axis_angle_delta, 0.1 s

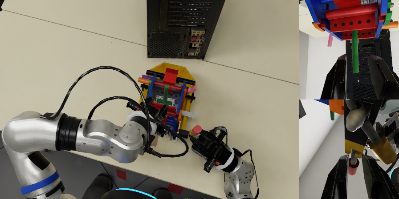R 263 -82 236, 21 80 57, -93 33 -13, 17. L 301 19 262, 77 -16 -62, 20 98 0, 26. Camera 81 -28 942, 31 10 -95, 30 -96 0

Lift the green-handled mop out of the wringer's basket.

right position: -0.3 -0.8 -0.5; rotation: 0.50 -0.61 0.61 0.3; gripper: 1.6
left position: 0.0 0.0 0.0; gripper: 2.6
